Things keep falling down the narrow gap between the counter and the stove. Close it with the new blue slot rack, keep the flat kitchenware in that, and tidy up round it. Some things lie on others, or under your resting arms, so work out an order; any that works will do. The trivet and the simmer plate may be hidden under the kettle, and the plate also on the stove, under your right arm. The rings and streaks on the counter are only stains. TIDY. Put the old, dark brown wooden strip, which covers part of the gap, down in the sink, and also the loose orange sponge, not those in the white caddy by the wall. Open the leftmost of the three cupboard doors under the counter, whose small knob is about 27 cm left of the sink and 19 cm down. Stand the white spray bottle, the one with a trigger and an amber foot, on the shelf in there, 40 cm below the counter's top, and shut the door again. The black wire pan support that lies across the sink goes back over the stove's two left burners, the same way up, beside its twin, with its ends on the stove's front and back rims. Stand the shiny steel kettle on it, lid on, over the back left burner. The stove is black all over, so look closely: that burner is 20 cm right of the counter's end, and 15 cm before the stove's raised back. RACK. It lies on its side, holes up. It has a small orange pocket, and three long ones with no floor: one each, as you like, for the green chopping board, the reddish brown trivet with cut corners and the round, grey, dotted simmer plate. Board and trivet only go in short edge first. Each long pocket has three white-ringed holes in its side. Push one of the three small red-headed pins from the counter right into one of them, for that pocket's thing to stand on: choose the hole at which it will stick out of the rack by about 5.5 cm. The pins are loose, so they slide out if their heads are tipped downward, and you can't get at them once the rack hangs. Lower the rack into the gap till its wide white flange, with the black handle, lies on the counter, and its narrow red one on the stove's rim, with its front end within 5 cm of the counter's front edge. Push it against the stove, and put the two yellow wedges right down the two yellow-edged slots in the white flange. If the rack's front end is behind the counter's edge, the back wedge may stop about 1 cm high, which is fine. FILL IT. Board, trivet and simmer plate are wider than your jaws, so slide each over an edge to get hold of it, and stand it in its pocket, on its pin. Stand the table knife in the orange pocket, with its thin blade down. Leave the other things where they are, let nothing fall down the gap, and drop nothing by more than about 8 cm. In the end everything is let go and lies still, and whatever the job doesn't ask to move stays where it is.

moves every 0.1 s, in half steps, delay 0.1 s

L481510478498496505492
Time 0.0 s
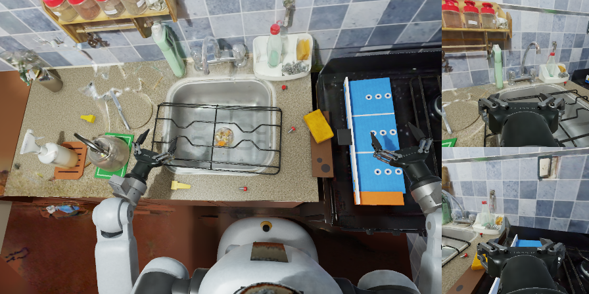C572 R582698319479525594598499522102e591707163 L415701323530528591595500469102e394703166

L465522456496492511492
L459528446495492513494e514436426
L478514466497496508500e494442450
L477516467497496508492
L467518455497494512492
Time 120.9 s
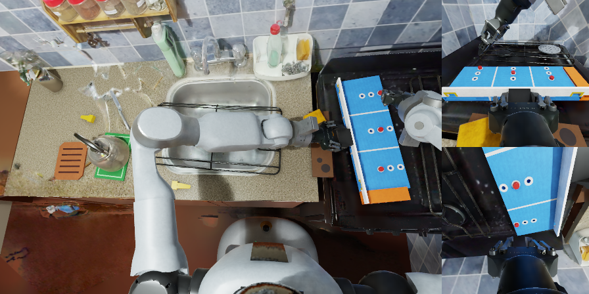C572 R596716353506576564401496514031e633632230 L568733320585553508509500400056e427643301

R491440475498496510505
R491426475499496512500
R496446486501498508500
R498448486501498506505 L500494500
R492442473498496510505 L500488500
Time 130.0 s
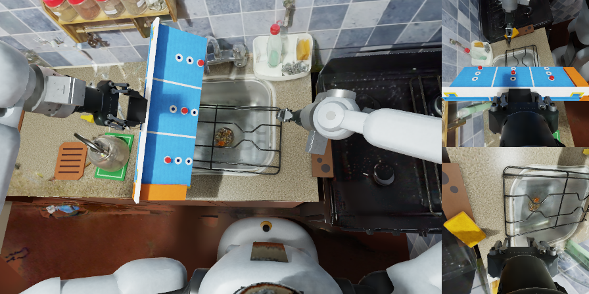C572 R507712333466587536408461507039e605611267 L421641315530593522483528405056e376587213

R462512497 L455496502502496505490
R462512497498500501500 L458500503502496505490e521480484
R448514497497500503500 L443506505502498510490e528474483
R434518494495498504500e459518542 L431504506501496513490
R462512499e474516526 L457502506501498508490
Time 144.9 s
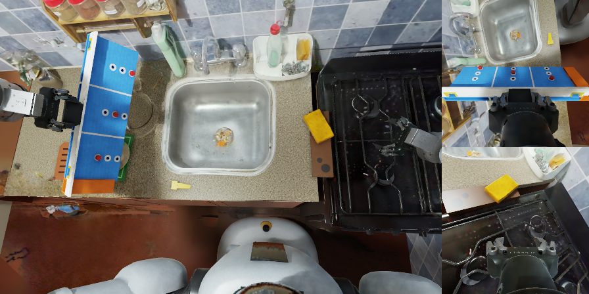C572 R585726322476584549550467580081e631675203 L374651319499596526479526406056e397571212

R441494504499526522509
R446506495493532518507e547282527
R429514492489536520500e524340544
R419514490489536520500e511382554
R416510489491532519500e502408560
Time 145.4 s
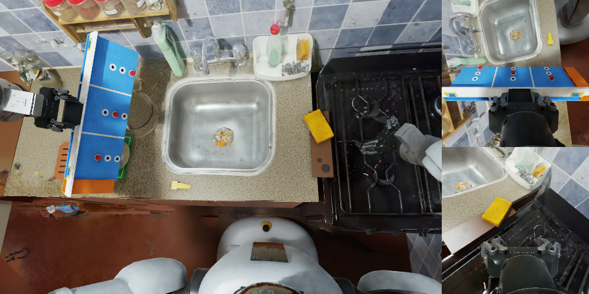C572 R569723324473579555575481564091e636649207 L374651319499596526479526406056e397571212

R423506488494526516500
R440504492497520512500
R449504494496514511500
R473504494498506505500e491454534
R479500496499504503500e490456531
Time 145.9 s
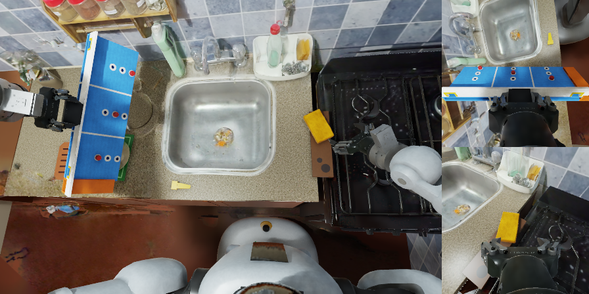C572 R555724323473577558586493550091e635634219 L374651319499596526479526406056e397571212

R479498498497508503500
R475496498500506504500
R477498497500506504500
R481500495497506503500e490472526
R482498499499504503500e490472526
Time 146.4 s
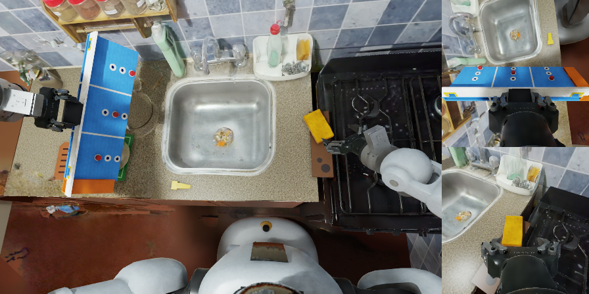C572 R550723323474576559590498543091e633628225 L374651319499596526479526406056e397571212

R487498499498504501500
R486500497499504503500
R486500497
R492502497
R497502497
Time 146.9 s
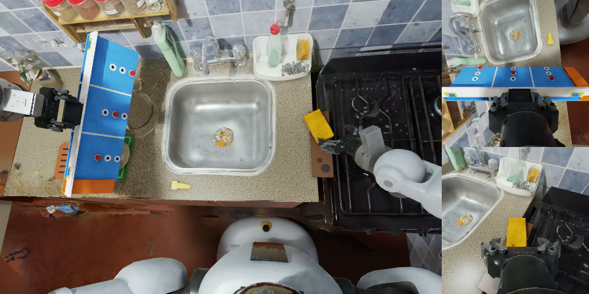C572 R547722323474576560591499541091e631624230 L374651319499596526479526406056e397571212

hold
hold
R490524513
R483548527
R486560532
R488558532
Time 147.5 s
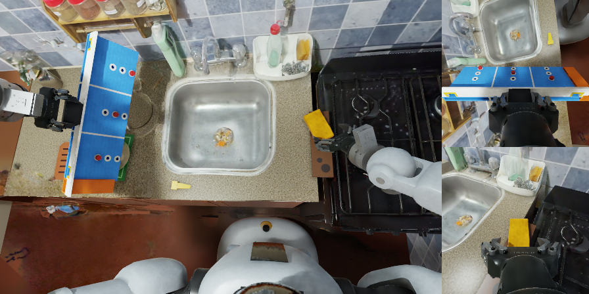C572 R544729327473576560591500541091e628623238 L374651319499596526479526406056e397571212

R491544528
R493532523
R497516512497502499495
R500506504497502499495
R502500504500500500490
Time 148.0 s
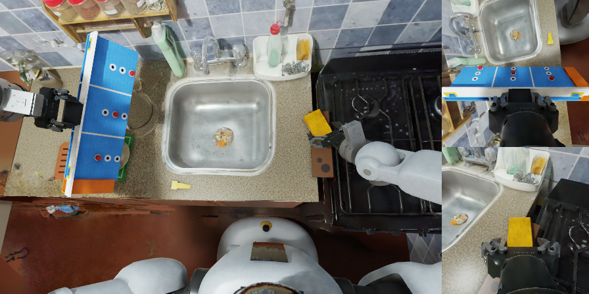C572 R542736332474577559592500540088e624623249 L374651319499596526479526406056e397571212

R502500504500500500490
R503502501500500500490
R503502501500500500490
R503502501500500500490
R503500501500500500490
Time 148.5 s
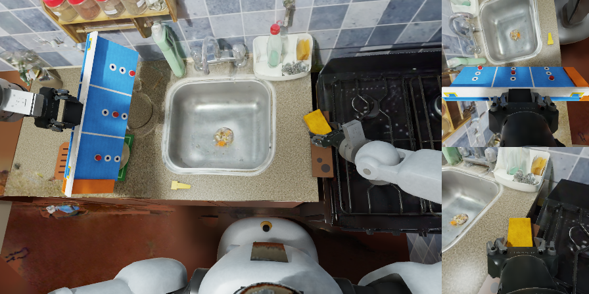C572 R542736332474576559591500540071e624623250 L374651319499596526479526406056e397571212

R500500500500500500490
R500500500500500500490
R500500500500500500490
R500500500500500500490
R500500500500500500490
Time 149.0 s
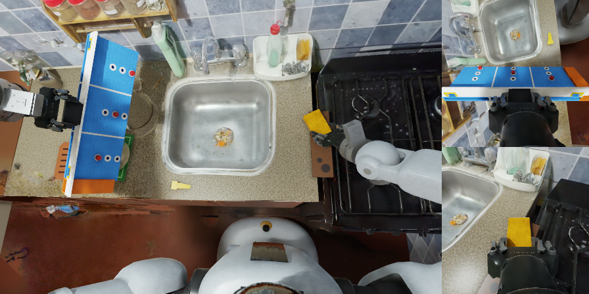C572 R542736332474577559591500540056e624623249 L374651319499596526479526406056e397571212

R500500500500500500490
R500500500500500500490
R500500500500500500495
R500500500500500500495
R500474500500500500495
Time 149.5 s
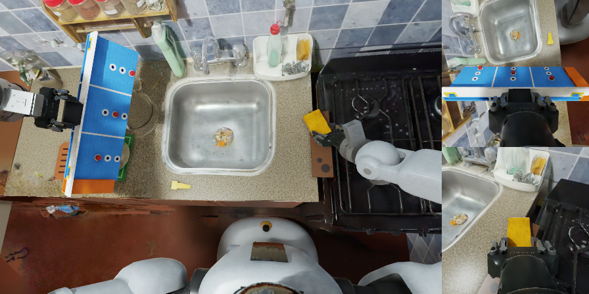C572 R542736332474577559591500540055e624622248 L374651319499596526479526406056e397571212

R500450500500500500505
R496434502
R494432501
R495456502
R495482502
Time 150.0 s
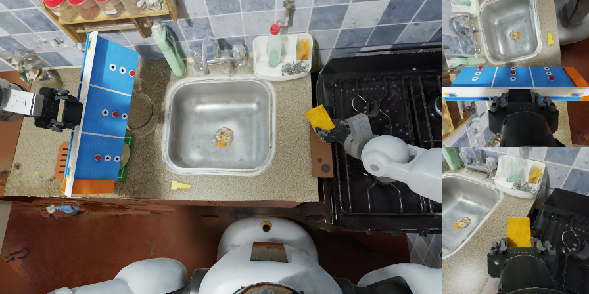C572 R543724332474577559592500540055e625619243 L374651319499596526479526406056e397571212

R497498497
R497498497
R497498497
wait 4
R470504500498494501500
R441510500497488503500
R428514499497486503500
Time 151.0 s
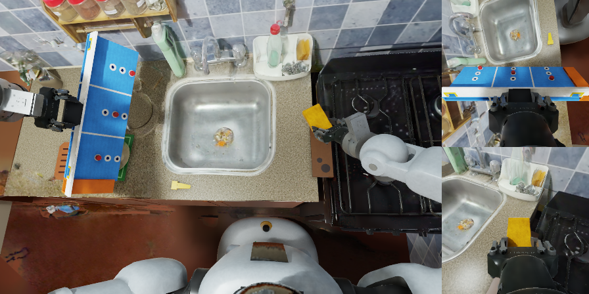C572 R536724331470577557590502544055e624618246 L374651319499596526479526406056e397571212

R456512500498492501500
R452510501498492501500
R440512502496490502500
R428512501496488502500
R453508503499492503500
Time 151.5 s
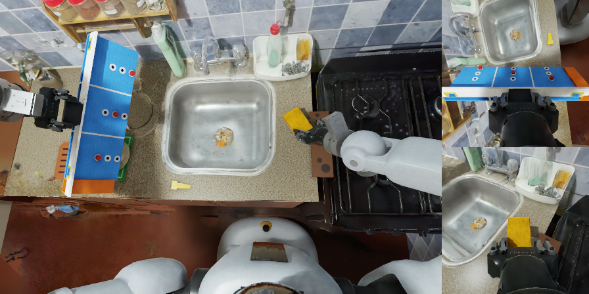C572 R521727331464578552586505552055e616617258 L374651319499596526479526406056e397571212

R453510503501492502500
R440512502498490501500
R426514500496486502500
R453508503498492501500e477514532
R455510502501494502500e479516531
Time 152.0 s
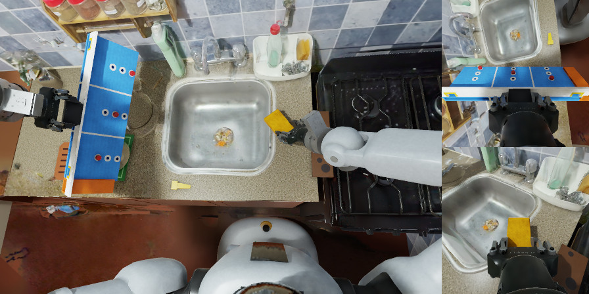C572 R508729331459578548581507559055e608617269 L374651319499596526479526406056e397571212

R437510501499490503500
R426512500496486502500
R453508503498492501500
R453510503501494502500
R437512501499492503500
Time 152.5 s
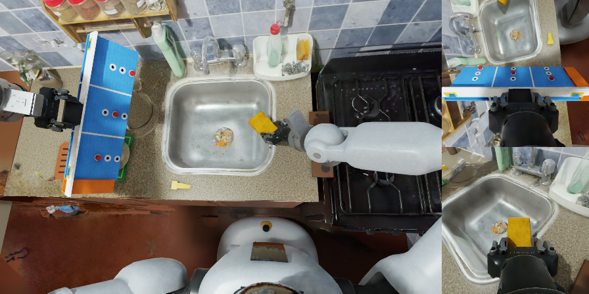C572 R494731331454577544576509564055e600620277 L374651319499596526479526406056e397571212

R425512498496488502500
R452508501498492501500
R452508501501492502500e473518523
R437512501499490503500
R425514498497488503500
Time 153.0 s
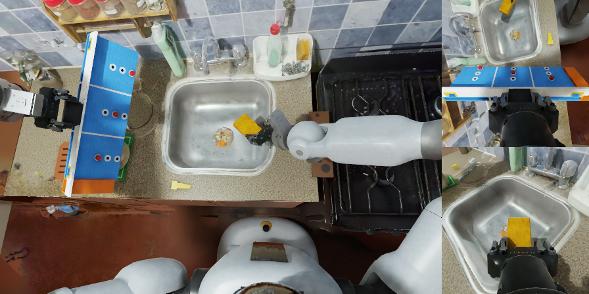C572 R479733330449577538570511571055e591623284 L374651319499596526479526406056e397571212

R452508501498494501500
R452508501498494501500
R437510501499490503500
R425512498499488503500
R452510501500494500500
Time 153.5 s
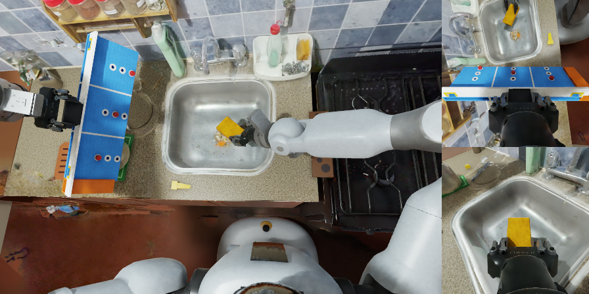C572 R463735330445577533564514576055e580627290 L374651319499596526479526406056e397571212

R450508500499494503500e477534517
R436510500499490503500e471546519
R423510499497488503500
R448506501499494503500
R451510504501494502500
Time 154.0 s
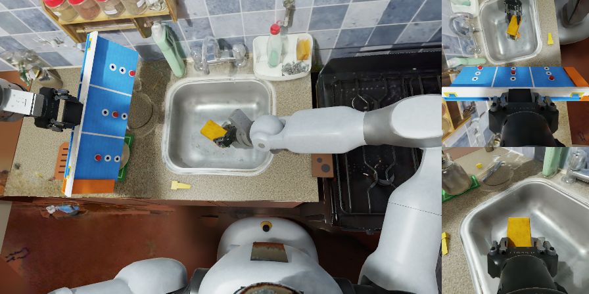C572 R450736329441576528558516580055e571634295 L374651319499596526479526406056e397571212

R439516501498492501500e463546516
R432516499499490503500e461554515
R451536502499494503500
R468560501
R480560500498498501500
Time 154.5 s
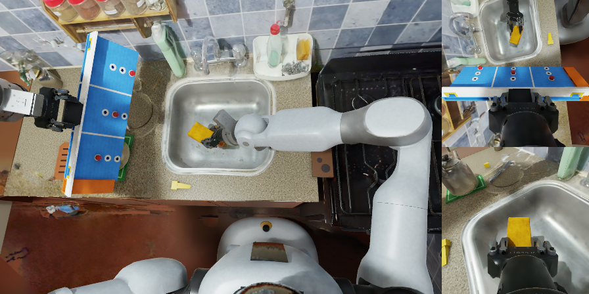C572 R437744329439575524552516584055e563644298 L374651319499596526479526406056e397571212

R490564498e486552502
R497570503e487556501
R497578497
R497550497
R497546499
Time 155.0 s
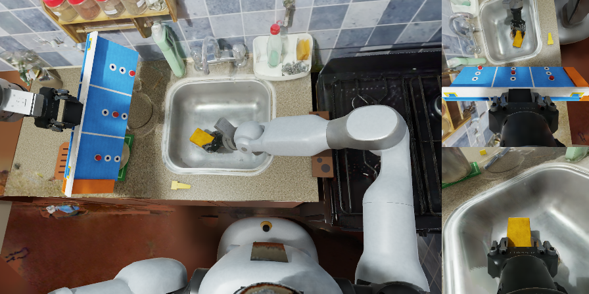C572 R436759329438575522552517584055e559655298 L374651319499596526479526406056e397571212

R496548502
R501554497
R500544500
R498534501
R497524499
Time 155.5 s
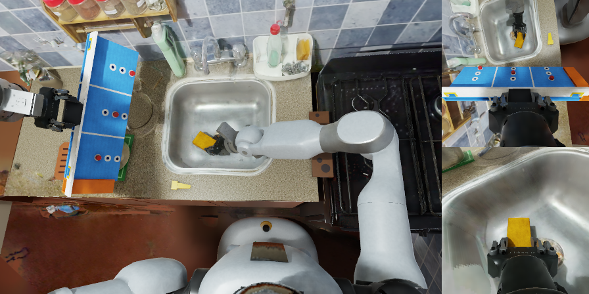C572 R436769329438575523552517584055e556661298 L374651319499596526479526406056e397571212

R497520499
R497518499
R499518498e485500500
R497518499e485500500
R498516501
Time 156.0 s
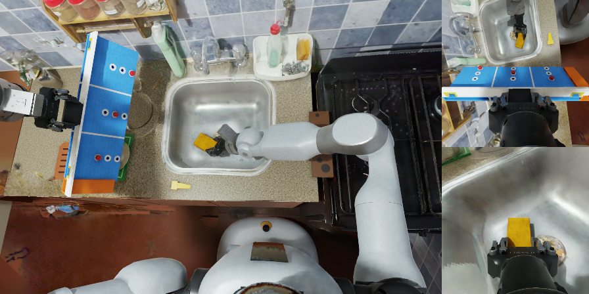C572 R436773329438575522552518584055e555663297 L374651319499596526479526406056e397571212

R498516501
R497512497500500500530
R497506497500500500530
R497502499500500500522
R498502501500500500506
